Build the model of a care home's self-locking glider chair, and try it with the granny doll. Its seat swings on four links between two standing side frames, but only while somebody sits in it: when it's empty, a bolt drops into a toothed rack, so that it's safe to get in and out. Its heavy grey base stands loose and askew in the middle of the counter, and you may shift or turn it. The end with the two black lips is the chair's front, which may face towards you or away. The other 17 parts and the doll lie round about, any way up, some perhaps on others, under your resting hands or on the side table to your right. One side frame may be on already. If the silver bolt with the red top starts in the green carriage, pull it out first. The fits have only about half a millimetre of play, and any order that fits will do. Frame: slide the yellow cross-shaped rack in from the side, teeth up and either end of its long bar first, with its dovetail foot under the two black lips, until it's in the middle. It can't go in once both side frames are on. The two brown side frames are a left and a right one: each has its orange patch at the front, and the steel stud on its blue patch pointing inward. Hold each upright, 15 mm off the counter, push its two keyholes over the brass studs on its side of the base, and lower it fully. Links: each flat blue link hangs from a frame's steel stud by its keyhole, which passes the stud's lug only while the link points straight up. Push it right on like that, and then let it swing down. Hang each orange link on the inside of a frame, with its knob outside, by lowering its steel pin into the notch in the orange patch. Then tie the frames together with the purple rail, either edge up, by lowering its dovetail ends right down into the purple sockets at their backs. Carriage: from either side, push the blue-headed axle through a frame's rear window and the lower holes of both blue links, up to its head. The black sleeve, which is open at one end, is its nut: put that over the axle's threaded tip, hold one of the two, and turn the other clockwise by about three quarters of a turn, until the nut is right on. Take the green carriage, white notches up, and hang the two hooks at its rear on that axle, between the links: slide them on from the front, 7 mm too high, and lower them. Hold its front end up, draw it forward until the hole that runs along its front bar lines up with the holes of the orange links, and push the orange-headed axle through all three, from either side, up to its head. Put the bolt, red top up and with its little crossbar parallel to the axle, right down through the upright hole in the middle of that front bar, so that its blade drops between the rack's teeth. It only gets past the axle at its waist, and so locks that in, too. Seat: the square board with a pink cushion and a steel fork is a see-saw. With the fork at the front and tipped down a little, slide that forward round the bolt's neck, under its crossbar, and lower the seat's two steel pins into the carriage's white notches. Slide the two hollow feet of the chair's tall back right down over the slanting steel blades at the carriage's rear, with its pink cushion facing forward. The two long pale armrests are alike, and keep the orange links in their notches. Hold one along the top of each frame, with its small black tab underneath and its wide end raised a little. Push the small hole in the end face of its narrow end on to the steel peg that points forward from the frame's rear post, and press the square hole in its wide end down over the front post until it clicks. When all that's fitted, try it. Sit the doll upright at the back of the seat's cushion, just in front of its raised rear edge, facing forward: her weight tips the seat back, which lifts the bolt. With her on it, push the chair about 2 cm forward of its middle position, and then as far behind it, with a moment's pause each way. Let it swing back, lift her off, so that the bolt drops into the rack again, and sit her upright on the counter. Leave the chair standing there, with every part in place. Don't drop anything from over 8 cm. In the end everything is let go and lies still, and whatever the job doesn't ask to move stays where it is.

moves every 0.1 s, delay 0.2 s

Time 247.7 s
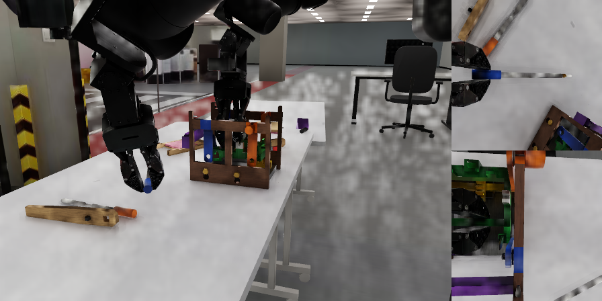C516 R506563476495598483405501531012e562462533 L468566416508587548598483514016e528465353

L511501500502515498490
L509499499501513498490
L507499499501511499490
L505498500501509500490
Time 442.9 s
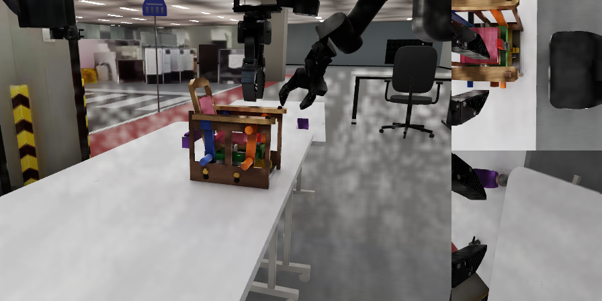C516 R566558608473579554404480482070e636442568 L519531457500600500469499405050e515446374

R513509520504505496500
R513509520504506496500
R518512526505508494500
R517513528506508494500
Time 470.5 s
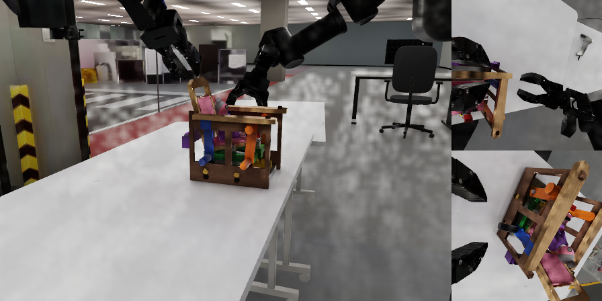C516 R514556521467571438408462505063e606470559 L484519484538569562592475471025e520466387

L509505500
L512501496
L515500495
L512500496
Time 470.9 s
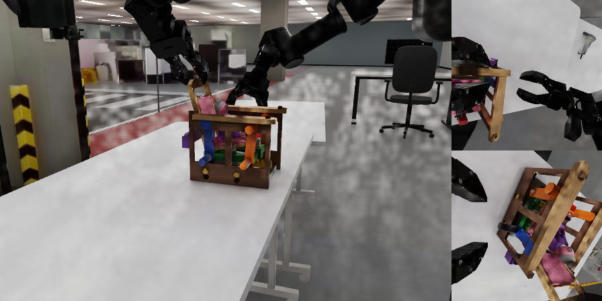C516 R514556521467571438408462505063e606470559 L488523487538569561592475471025e521468388

L510500497
L509500498
L509500498
L509500497
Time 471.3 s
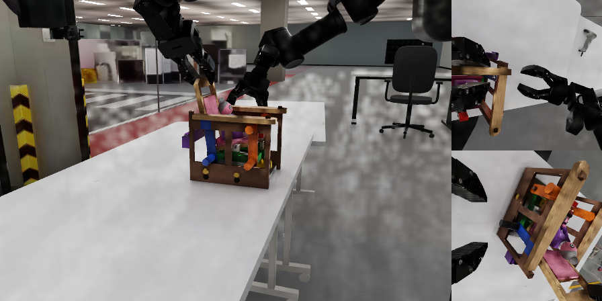C516 R514556521467571438408462505063e606470559 L492523485538569561592475471025e522470384

L508500497
L508500498
L508500498
L506501498
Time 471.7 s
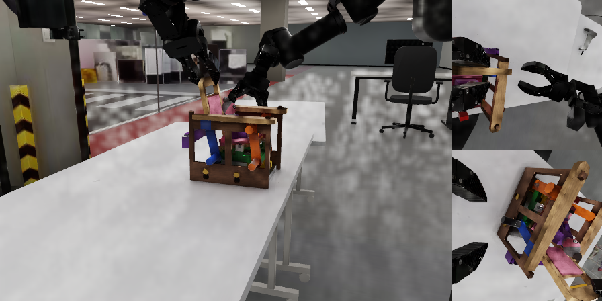C516 R514556521467571438408462505063e606470559 L495523485538569561592475471025e523471381

L504501499
L503501500
L502501500
L502501499
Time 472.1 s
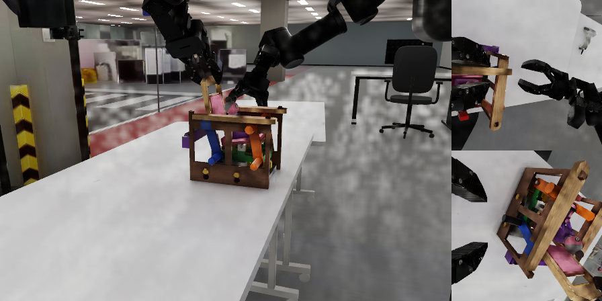C516 R514556521467571438408462505063e606470559 L496523484538569562592476471025e523472380

L502501499
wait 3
L498500501
L496500502
L489500503
L484499505
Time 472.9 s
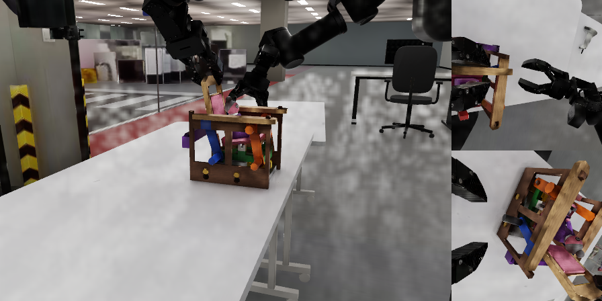C516 R514556521467571438408462505063e606470559 L496523484538569562592475471025e523472381

L479499507
L477499507
L484500504
L485500503
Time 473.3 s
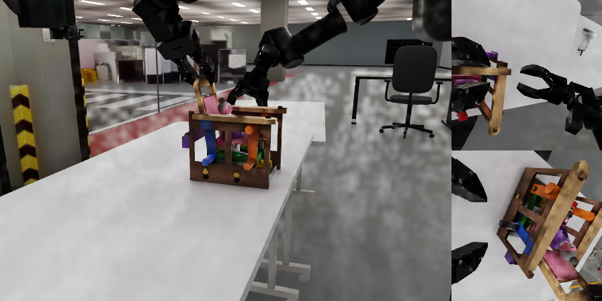C516 R514556521467571438408462505063e606470559 L491523486539568561592474470025e522470385

L484500504
L483499504
L489500502
L491500502
